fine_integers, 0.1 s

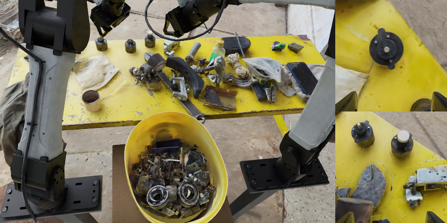R 409 -39 150, 51 41 -76, 61 -79 -2, 51. L 485 156 95, 28 26 -92, 77 -64 5, 54. Camera -174 80 567, 56 -13 -82, -13 -99 6
40917,-3864,14955,-25966,-8765,-9514,5118,48515,15593,9527,-26801,-12698,-5604,5378

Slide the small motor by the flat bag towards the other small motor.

40918,-3863,14958,-25966,-8764,-9515,5182,49244,16730,7840,-26182,-12203,-5936,5396
